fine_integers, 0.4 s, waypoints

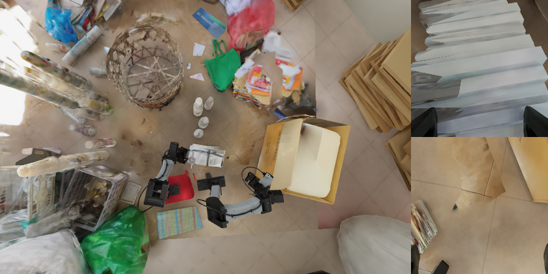R 42 -445 422, 28 -27 -92, -72 -70 -1, 98. L 239 -24 209, -8 -59 -80, 92 -35 17, 67. Camera 348 -75 1300, 0 -10 -100, -14 -99 9
4210,-44460,42168,27097,-11459,5618,9820,23926,-2365,20915,21819,14130,-5589,6708

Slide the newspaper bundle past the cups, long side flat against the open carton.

4174,-44442,42179,27083,-11472,5584,9820,19984,-9625,22709,21529,12638,-7827,6707
